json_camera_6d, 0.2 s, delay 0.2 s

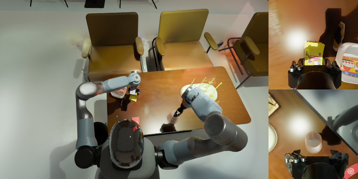R 323 166 1152, -10 44 89, -64 66 -40, 99. L -3 44 1369, 0 39 92, -99 -15 6, 59. Camera 1231, 2 -50 -87
{"right": {"position": [0.323, 0.166, 1.152], "rotation": [0.766, 0.607, -0.213, -0.635, 0.663, -0.397], "gripper": 0.099}, "left": {"position": [-0.003, 0.044, 1.369], "rotation": [-0.167, 0.909, -0.381, -0.986, -0.154, 0.064], "gripper": 0.059}}

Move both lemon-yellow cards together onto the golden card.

{"right": {"position": [0.323, 0.166, 1.152], "rotation": [0.766, 0.606, -0.214, -0.635, 0.662, -0.397], "gripper": 0.100}, "left": {"position": [-0.002, 0.046, 1.373], "rotation": [-0.165, 0.910, -0.381, -0.986, -0.151, 0.066], "gripper": 0.072}}
